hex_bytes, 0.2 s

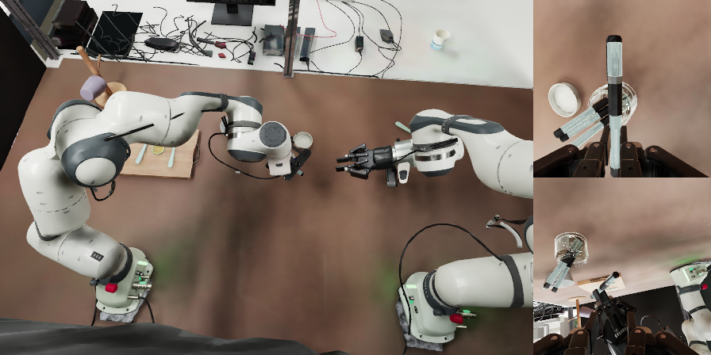R 258 936 492, -89 45 6, -16 -18 -97, 33. L 62 1008 557, 13 94 32, -62 32 -71, 12. Camera 1168, 1 90 43, 100 -1 0

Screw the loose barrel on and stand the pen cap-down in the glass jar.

805800800800800800A1D7D478B7EF8806C595DFFF
